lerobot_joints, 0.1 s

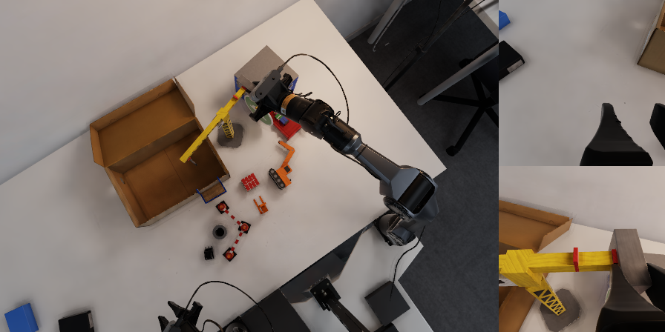R joints 17 107 -103 1 32 0, 544 -133 280, 79 21 -57, 28 -96 3, 22. L joints 18 29 -27 3 39 -4, 189 373 208, 72 32 -62, 40 -92 -2, 35. Camera 270 65 1088, 13 -9 -99, -56 -83 0
{"right_j1.pos": 17.5, "right_j2.pos": 107.0, "right_j3.pos": -102.7, "right_j4.pos": 0.8, "right_j5.pos": 32.2, "right_j6.pos": -0.1, "right_grip.pos": 22, "left_j1.pos": 17.7, "left_j2.pos": 29.3, "left_j3.pos": -27.5, "left_j4.pos": 3.4, "left_j5.pos": 39.0, "left_j6.pos": -4.0, "left_grip.pos": 36}

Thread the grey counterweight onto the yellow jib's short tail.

{"right_j1.pos": 16.1, "right_j2.pos": 106.9, "right_j3.pos": -102.4, "right_j4.pos": 3.2, "right_j5.pos": 31.9, "right_j6.pos": -2.8, "right_grip.pos": 0, "left_j1.pos": 17.7, "left_j2.pos": 29.3, "left_j3.pos": -27.5, "left_j4.pos": 3.4, "left_j5.pos": 39.0, "left_j6.pos": -4.0, "left_grip.pos": 36}
